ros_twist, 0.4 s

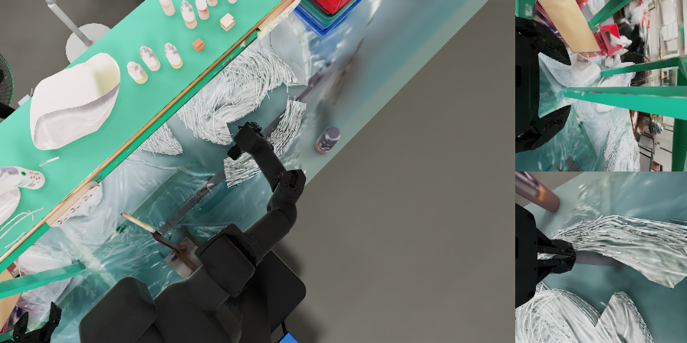R 293 -637 69, 0 -33 -95, 100 2 -1, 0. L 388 436 234, 75 -33 -57, -40 -92 0, 95. Camera 21 -350 1468, 12 -11 -99, -71 -71 0

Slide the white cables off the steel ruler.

right_twist: {linear: {x: 0.004, y: 0.014, z: -0.113}, angular: {x: 0.04, y: 0.00, z: -0.06}}
right_gripper: {position: 0.000}
left_twist: {linear: {x: 0.000, y: 0.000, z: 0.000}, angular: {x: 0.00, y: 0.00, z: 0.00}}
left_gripper: {position: 0.095}
